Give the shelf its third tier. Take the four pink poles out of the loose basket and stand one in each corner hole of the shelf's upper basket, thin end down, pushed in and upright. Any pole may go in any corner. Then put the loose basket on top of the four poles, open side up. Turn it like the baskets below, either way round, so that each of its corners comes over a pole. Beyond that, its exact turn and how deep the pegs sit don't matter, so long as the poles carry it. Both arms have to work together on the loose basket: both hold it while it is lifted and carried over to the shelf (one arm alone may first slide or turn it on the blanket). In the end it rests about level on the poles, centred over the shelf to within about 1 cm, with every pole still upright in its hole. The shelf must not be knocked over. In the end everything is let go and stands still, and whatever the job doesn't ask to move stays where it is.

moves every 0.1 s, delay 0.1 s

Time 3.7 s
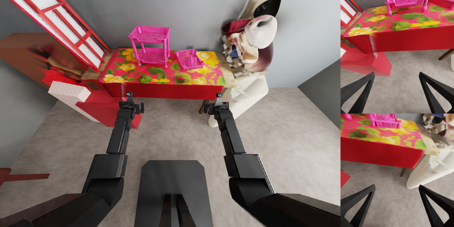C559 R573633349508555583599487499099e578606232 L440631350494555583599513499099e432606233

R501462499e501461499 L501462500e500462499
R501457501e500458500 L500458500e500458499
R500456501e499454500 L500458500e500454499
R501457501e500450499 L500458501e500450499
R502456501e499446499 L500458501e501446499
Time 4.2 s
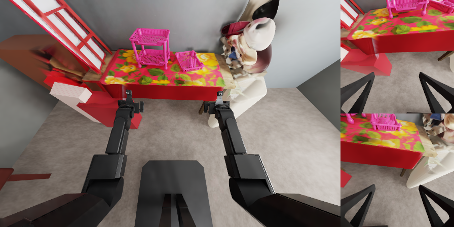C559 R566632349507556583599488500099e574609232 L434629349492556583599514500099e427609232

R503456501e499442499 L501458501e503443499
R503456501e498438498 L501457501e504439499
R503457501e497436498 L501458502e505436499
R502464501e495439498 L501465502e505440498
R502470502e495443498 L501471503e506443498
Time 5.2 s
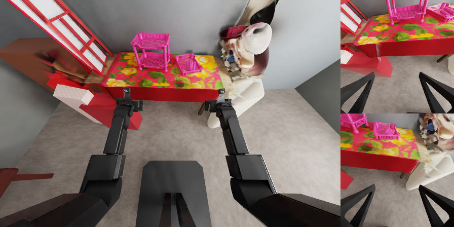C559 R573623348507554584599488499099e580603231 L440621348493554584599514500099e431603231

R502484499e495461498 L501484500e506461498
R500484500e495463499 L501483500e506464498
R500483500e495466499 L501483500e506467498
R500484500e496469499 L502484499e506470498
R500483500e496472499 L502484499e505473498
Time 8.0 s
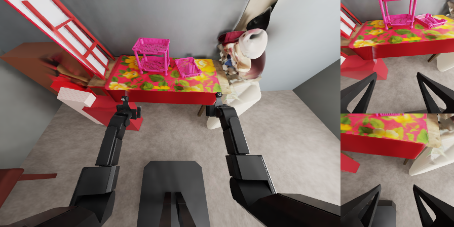C559 R570634336501583556600496505064e580606233 L439624335512545588599504485084e423602216

R514474483481499501477 L475465434512517497482
R513476488485499501489 L476465434512517496488
R511484492490500500489 L477466435512517496482
R511488496495500499500 L479468435511517496489
R509492499e520491504 L480473441509515497485
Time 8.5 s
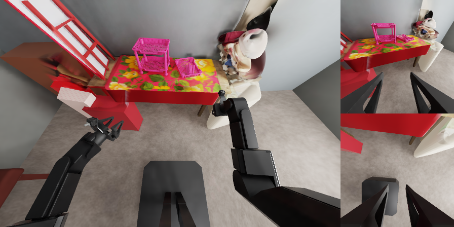C559 R571629328495596529600502507036e584604237 L430608302543520588590499456053e404583187

R510492503e523490503 L483475447508514497491
R511492502502499495500 L486480459506511497489
R505493503 L486486468504509499495
R503493502 L491491480503506500495
R504494501e518491503 L490498487500503501500
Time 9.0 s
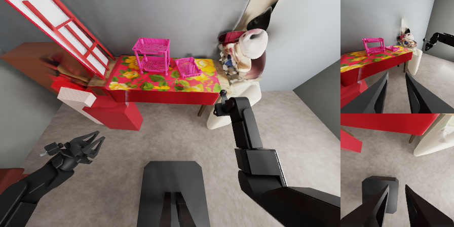C559 R573628328496595530600502507036e588603238 L426597283560504580580500440038e396567175

R504495502e518491503 L494500494
R506496501500498497500 L495502498
R500498502 L497501500
R498499501 L497501500
L497501500
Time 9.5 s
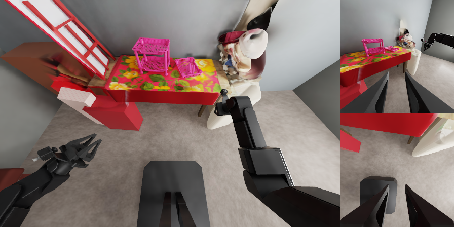C559 R574627328498595530600500508036e592601238 L425597281561504579579500439036e396564174

L497501500
L498501499
hold
hold
hold
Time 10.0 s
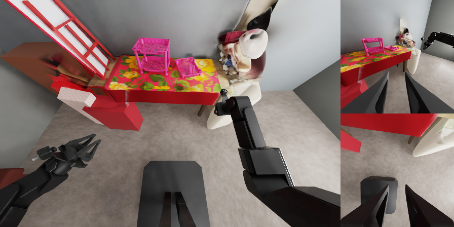C559 R573627328498595530600500508036e592601239 L424597281561505579579500439036e395564174

R502499500
R502499500
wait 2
B505500500
B510501501
B515501501
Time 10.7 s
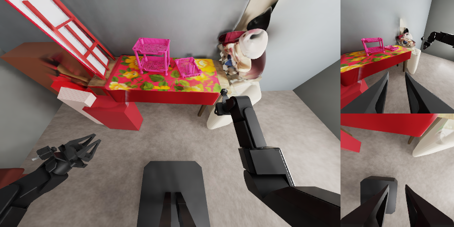C559 R574627328498595530600500508036e592601239 L424597281561505579579500439036e394564175

B518501501
B520501501
B520501502
B520501502
B520501501
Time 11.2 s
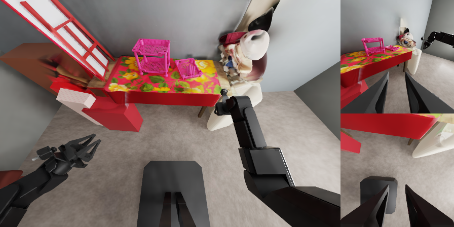C560 R575627329498595530600500508036e594601239 L425597280561505579579500439036e397563173

B520501501
B520502502
B520502502
B520502502
B520502501
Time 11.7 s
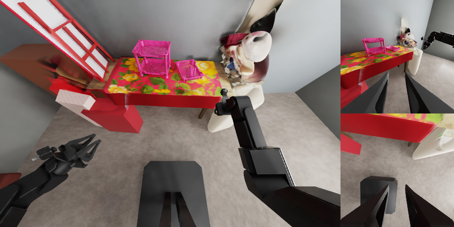C559 R573626327498595530600500508036e593600238 L424597278561505579579500439036e395563172

B521501501
B521501501
B521501502
B521501502
B520502502
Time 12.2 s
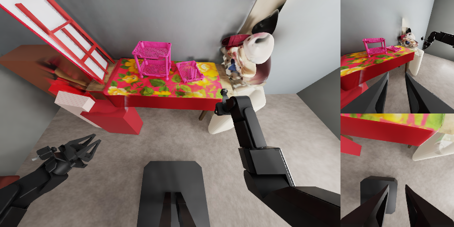C559 R574628327498595530600500507036e593602237 L424599280561505579579500438036e395565173

B520502501
B520502501
B520502501
B520501502
B520501502
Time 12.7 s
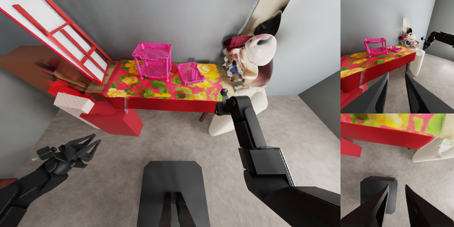C560 R575627330497595530600500509036e595602241 L426598281560505579580500439036e398564174

B520501502
B520501502
B520502501
B520502501
B520502502
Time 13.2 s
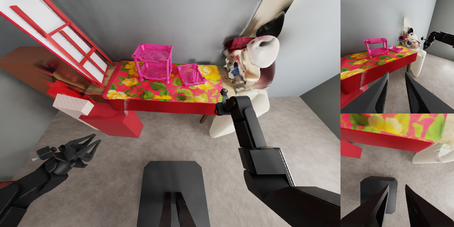C559 R574628331498595530600500508036e593602241 L424598282561505579579500439036e396565176

B520502501
B521501502
B521501502
B521501501
B520501501
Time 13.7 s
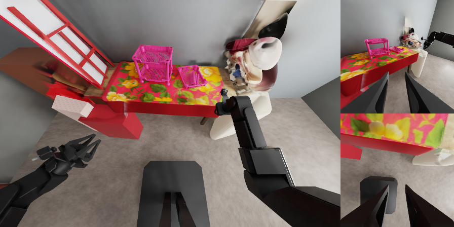C559 R574627329497595530600500509036e594602239 L425598280561505579580500439036e397564173

B520502501
B520502502
B520502502
B520502502
B520501501
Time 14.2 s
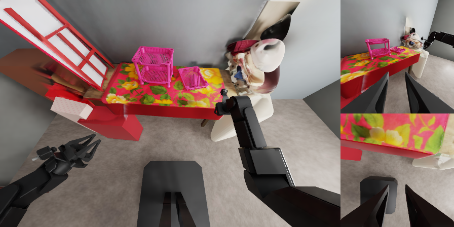C559 R574628330498595530600500508036e594602240 L425599281561505579579500439036e396565175

B520501501
B520501501
B520501502
B520502502
B521502502
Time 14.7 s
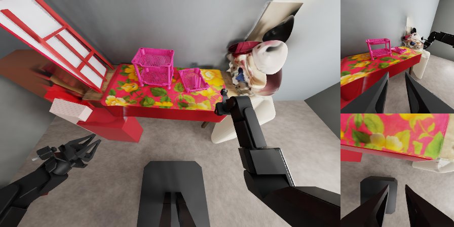C559 R574627330498595530600500508036e593602240 L424598282561505579579500439036e395564175

B521502502
B521501501
B520501501
B520501501
B520501501
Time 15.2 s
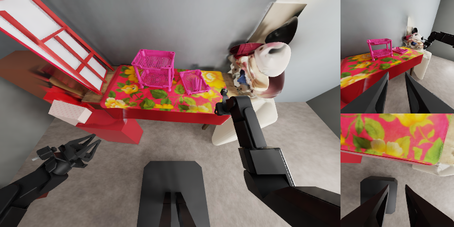C559 R573628330497595530599500510036e594602241 L424598278559505580580500441036e398565171

B520502502
B520502502
B520502502
B520502502
B520501501
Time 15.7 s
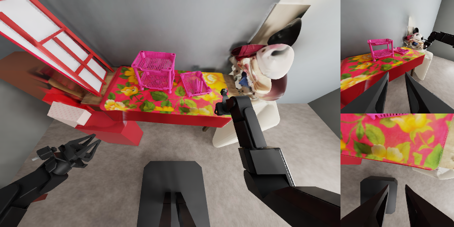C559 R571627331498595530600500508036e591601242 L422597283561505579579500439036e393563176

B521501501
B521501501
B521501502
B520502502
B520502502
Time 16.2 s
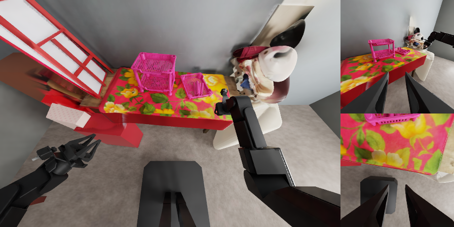C560 R576631330498595530600500507036e594605240 L425601284562505578578500438036e395567178

B520502501
B520502501
B520501501
B520501502
B520501502
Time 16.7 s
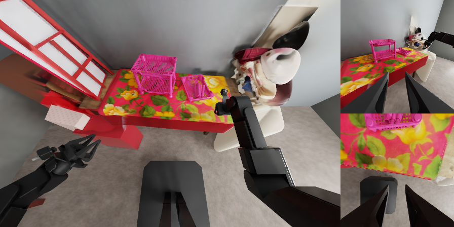C559 R574625331497595530600500509036e593599241 L424595282560505580580500439036e396562175

B520501502
B521502501
B521502501
B521502501
B520502502
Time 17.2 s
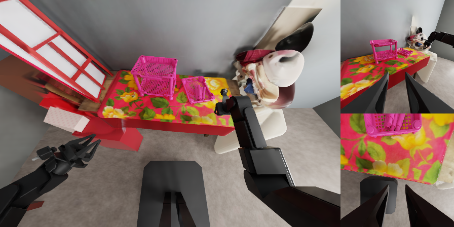C559 R572628331497595530600500508036e592602241 L422599282561505579579500439036e394565175

B520501502
B520501502
B520501502
B520501501
B520502501
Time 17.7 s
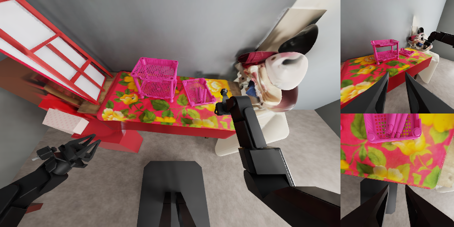C559 R572622326498595530600500507036e591597236 L422593278562505579579500438036e392559172

B520502501
B520502502
B521501502
B521501501
B521501501
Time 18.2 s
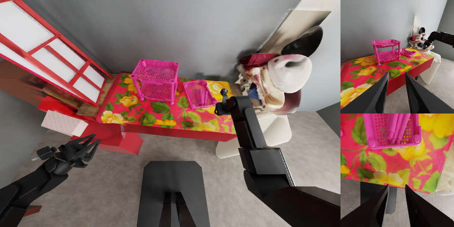C559 R575625330498595530600500508036e594599240 L425596282561505579579500439036e396562175

B521501502
B520502502
B520502502
B520502501
B520501501
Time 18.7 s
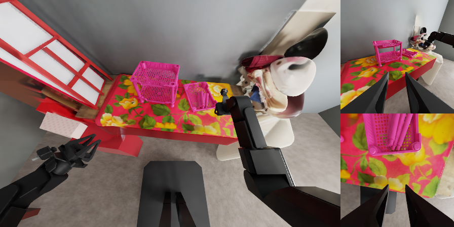C559 R575629329498595530600500508036e594603239 L425600281561505579579500439036e396566174

B520501501
B520501502
B520502502
B520502502
B521502501
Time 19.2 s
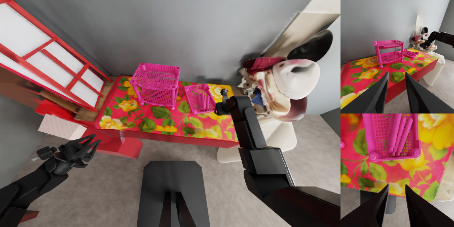C559 R574629331497595530600500509036e594603241 L425599281560505580580500440036e397566174

B521501501
B521501502
B520501502
B520501502
B520502501
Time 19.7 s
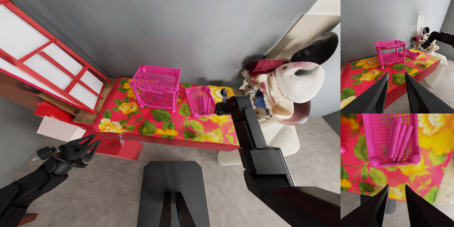C559 R572626329497595530600500508036e591601240 L422597281561505579579500439036e394563174

B520502501
B520502501
B520502502
B520501502
B520501502
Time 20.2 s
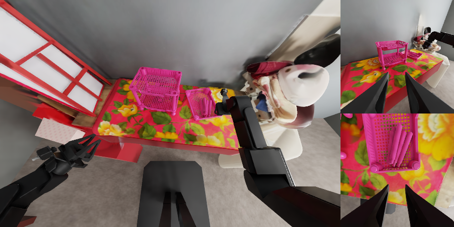C560 R574623331498595530600500508036e594598241 L425594282561505579579500439036e396560175

B521501501
B521501501
B521502501
B521502502
B520502502
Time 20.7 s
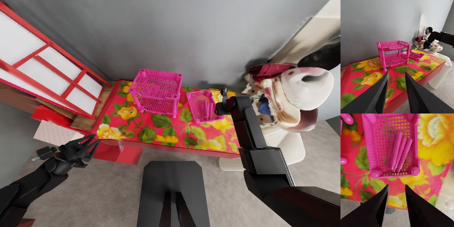C559 R574627327498595530600500508036e593601238 L424597279561505579579500439036e396563172

B520501502
B520501502
B520501501
B520501501
B520502501
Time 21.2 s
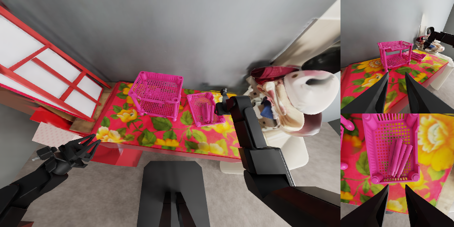C560 R573628328497595530600500509036e593603239 L424599278560505580580500440036e396565171

B520502502
B520502502
B520501502
B521501502
B521501501
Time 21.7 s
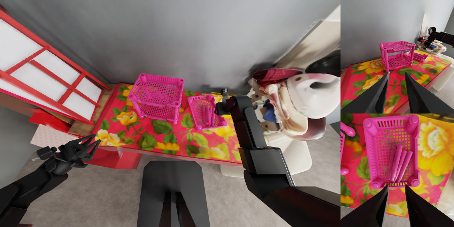C560 R576630328498595530600500506036e593604238 L425600283562505578578500438036e394567177

B521501501
B521502501
B520502502
B520502502
B515501501
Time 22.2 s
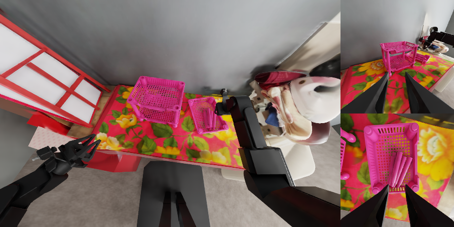C559 R574625326498595530600500508036e593599236 L424596277561505579579500439036e396562170

B510501500
B506501500
hold
hold
hold
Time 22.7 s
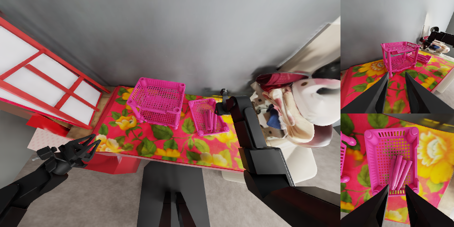C560 R572630327497595530600500509036e594602240 L422600278560505579580500439036e394567171

hold
R500501501497501501500
R500503502494502501500
R499505509488505501500
R502511512480505499500
R517513516475504492500e552425580
R511515517472507497500
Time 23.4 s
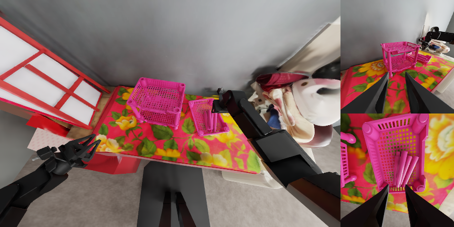C560 R568632330491600504600509498036e606586258 L422600278561505579580500439036e394567171

R511518516473506495500
R512519514474509496500
R512517511478508496500
R508513512483506496500
R500509507489504498500
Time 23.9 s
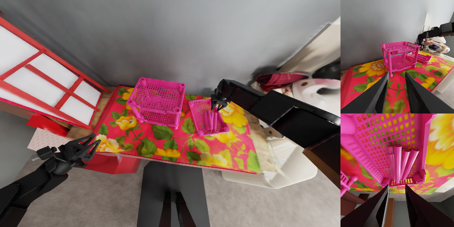C560 R571638335491593465599504485036e605564285 L422600278560505579580500439036e394567171

R501507506493502497500
R500504502496501499500
R499501503
R495500502
R495500502
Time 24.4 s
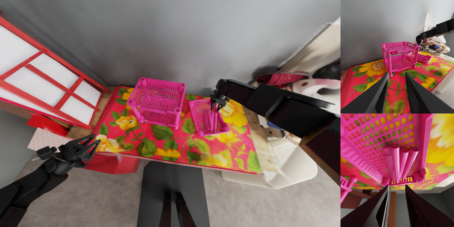C560 R572640336492591459599500483036e600560292 L422600278560505579580500439036e394567171

R495499503
R495499502
R495499502
R497499501
hold
hold
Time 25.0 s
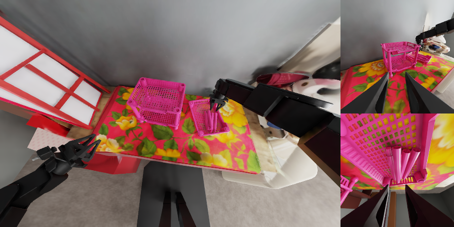C560 R571640337493591459599501483036e599561292 L422600278560505579580500439036e394567171

hold
R499506495
R498512489
R496524476497498501504
R495536463495497501500e500511493
R496542466495498501500e494512496
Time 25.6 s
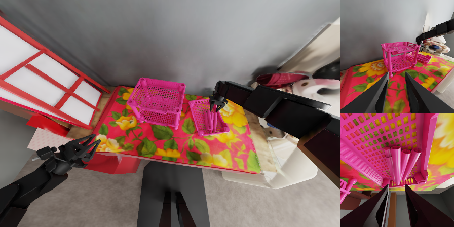C560 R569647332490591459598502483039e598562292 L422600278561505579580500439036e394567171

R503537476496497498500
R501526490
R500520493
R501513495
R502510495e495498504
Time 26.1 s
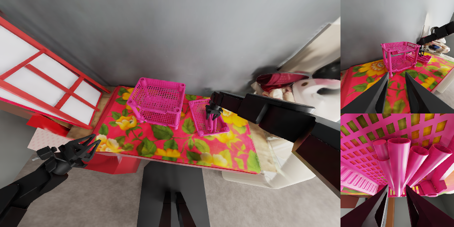C560 R569658328493590456599501486039e594566291 L422600278560505579580500439036e394567171

R501508494e497497503
R504504495
R503503497500500499482
R502502497500500500482
R502502497500500500490
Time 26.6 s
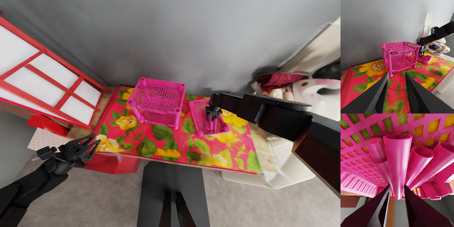C560 R569660326492589455599501485024e593566292 L422600278560505579580500439036e394567171

R502502497
R502501498
R502500499
R502503499
R502507499
